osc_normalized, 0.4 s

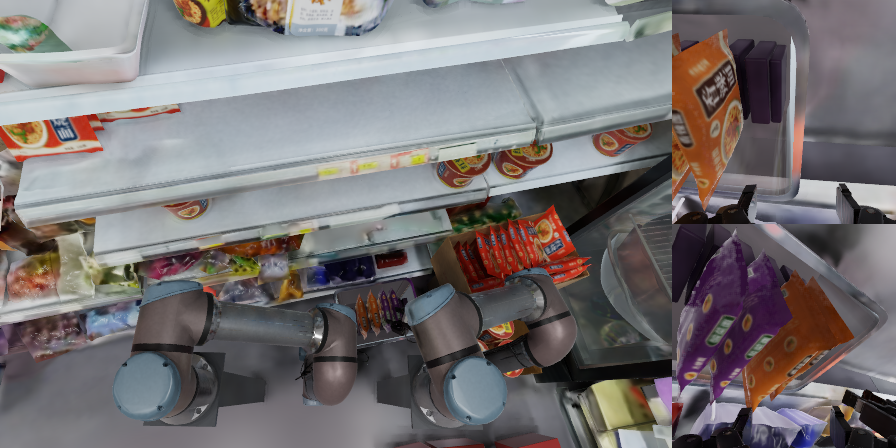R 295 -293 344, 36 68 -64, -73 63 25, 65. L 291 -71 283, 58 3 -81, -19 98 -10, 65. Camera -11 -29 1934, 41 -1 -91, 1 -100 2

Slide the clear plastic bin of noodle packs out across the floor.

[0.000, 0.001, -0.003, 0.000, 0.000, 0.000, -0.48, 0.018, -0.013, -0.107, 0.000, 0.000, 0.000, -0.49]
